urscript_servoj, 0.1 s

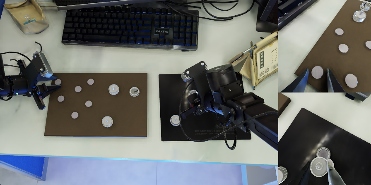R joints 22 97 50 -9 -5 -10, 356 -141 41, 45 30 -84, 53 -85 -1, 29. L joints 15 115 62 -18 49 66, 402 281 23, 39 -68 -62, -86 -51 1, 32. Camera 23 -9 861, 38 4 -92, 3 -100 -3
servoj([0.3846, 1.6893, 0.8779, -0.1648, -0.0884, -0.1675]) # right
rq_move(171) # right
servoj([0.2691, 2.0018, 1.0765, -0.3145, 0.8594, 1.1471]) # left
rq_move(161) # left

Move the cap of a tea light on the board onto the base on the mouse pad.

servoj([0.3720, 1.6829, 0.8725, -0.1828, -0.0765, -0.1613]) # right
rq_move(201) # right
rq_move(160) # left
